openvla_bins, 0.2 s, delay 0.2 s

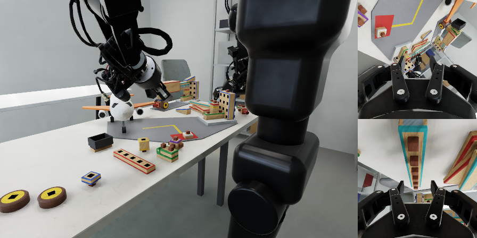R 239 -119 1173, -29 48 83, -91 12 -39, 56. L -53 -90 639, 23 20 95, -61 -73 31, 50. Camera 296, 0 -96 -29

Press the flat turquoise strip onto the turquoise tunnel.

128 133 131 128 128 128 166 128 128 128 128 128 128 149
